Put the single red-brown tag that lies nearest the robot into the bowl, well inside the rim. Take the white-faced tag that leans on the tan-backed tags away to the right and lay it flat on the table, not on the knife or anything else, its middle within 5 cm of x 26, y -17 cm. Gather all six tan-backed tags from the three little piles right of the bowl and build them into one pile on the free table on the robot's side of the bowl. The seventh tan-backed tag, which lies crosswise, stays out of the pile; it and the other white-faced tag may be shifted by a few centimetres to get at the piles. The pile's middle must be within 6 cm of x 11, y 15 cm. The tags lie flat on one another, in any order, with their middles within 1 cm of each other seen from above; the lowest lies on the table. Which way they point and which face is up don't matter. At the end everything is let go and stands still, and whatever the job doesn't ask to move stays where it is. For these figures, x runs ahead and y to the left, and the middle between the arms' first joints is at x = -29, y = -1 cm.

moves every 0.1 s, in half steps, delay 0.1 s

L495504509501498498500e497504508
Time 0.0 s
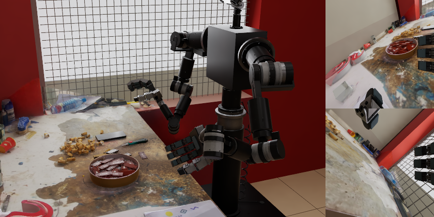C520 R457684803412537471532501405114e540682827 L515682579413537467464498593114e587667573

R500504506 L479516535505488493500e487516531
R500504506 L464524570509480486500e474528559
R499502504 L450520603514474484500e462530582
L439504627518472485500e454528598
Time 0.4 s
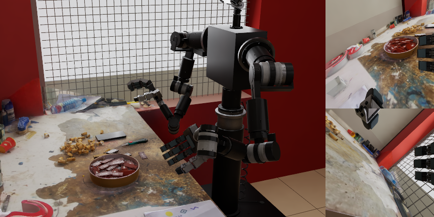C520 R457684803412537471532501405114e540682827 L509687593423548458451497587114e583670582

R501502503 L436482641519476490500e448520602
L442464636518480492500e451510595
L455458611517484495500e459502577
L470466570511490500500e475500551
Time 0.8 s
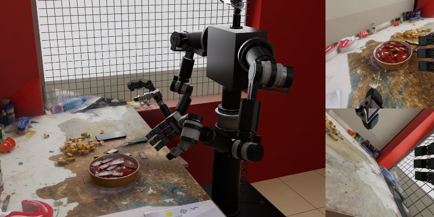C520 R457684803412537471532501405114e540682827 L499682620434560454438491578114e575673599

L486486527504496501500e490500522
L494496504
L496498501
L496498501
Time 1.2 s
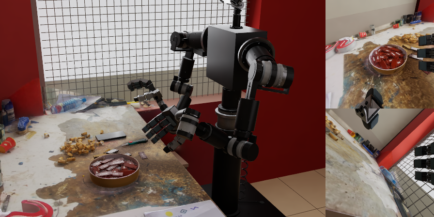C520 R457684803412537471532501405114e540682827 L497680624435561454437490577114e573674605

L496498499
L496498499
hold
L494504506503496497500e499502508
L484516522508486490500e500504523
L470532542512476483500e501506545
L460548564517468476500e503506563
L455558582519462471500e504504576
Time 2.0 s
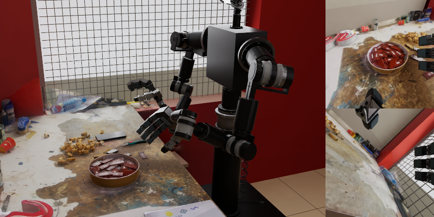C520 R457684803412537471532501405114e540682827 L491686632450571450424492564114e573674613

L455560594517460470500e503500584
L459558602515460471500e504494589
L464550604511464474500e507490587
L470538600509468480500e506486579
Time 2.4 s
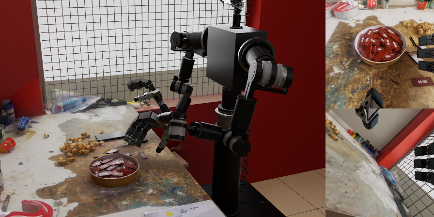C520 R457684803412537471532501405114e540682827 L483698652482584449408504539114e574674629

L476526589505474485500e508486567
L483516570503482491500e505488551
L491508542502490494500e504492531
L496502516e502496511
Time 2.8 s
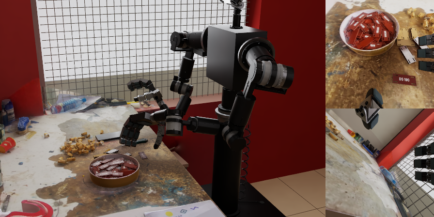C520 R457684803412537471532501405114e540682827 L480702668497587451404511527114e575672640

hold
hold
hold
hold
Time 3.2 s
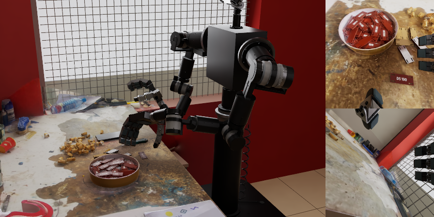C520 R457684803412537471532501405114e540682827 L479702668497587451404511526114e575671641

hold
hold
hold
hold
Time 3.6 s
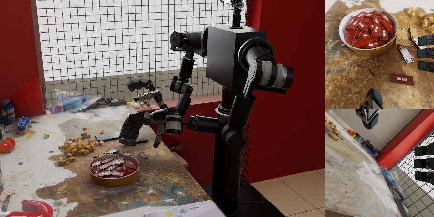C520 R457684803412537471532501405114e540682827 L479702668497587451404511526114e576672641

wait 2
L503524497e512508496
L512572491e533520484
L519582490e540522483
L515544495e522512491
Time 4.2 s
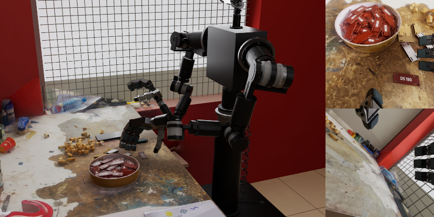C520 R457684803412537471532501405114e540682827 L480712666496587451404510526114e578673639

L504510499
L502504501
hold
L504502501
